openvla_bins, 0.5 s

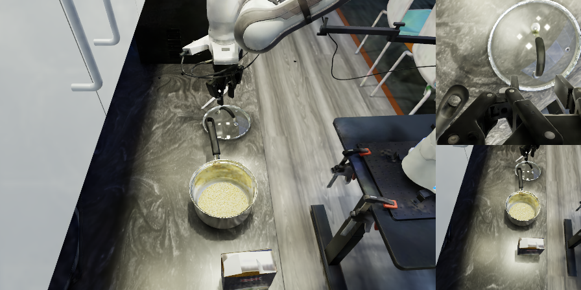R 24 -148 922, 2 67 74, 70 -54 47, 46. Camera 739, 0 -65 -76

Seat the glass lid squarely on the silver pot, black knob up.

129 127 141 130 120 123 133
